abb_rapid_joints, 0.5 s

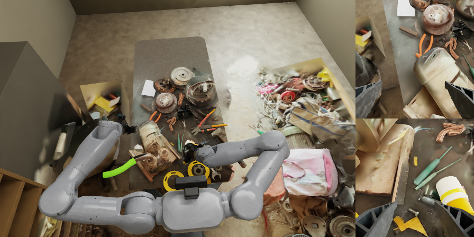R joints 7 -45 -40 -127 106 11 -39, 358 -27 100, 46 37 -80, 65 -76 2, 48. L joints 112 17 -111 -113 -117 47 17, 462 296 283, 55 -15 -82, -28 -96 -1, 83. Camera -98 47 1282, 51 -3 -86, -8 -100 -2
T_ROB_R: MoveAbsJ [6.8,-45.4,-40.2,-127.2,106.2,10.6,-39.2], vmax, fine, tool0;
T_ROB_R: g_MoveTo 47.7;
T_ROB_L: MoveAbsJ [111.6,16.7,-110.9,-112.8,-117.3,46.6,17.3], vmax, fine, tool0;
T_ROB_L: g_MoveTo 82.6;

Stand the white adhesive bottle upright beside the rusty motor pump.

T_ROB_R: MoveAbsJ [11.9,-34.5,-50.7,-118.3,81.0,10.0,-12.8], vmax, fine, tool0;
T_ROB_R: g_MoveTo 66.1;
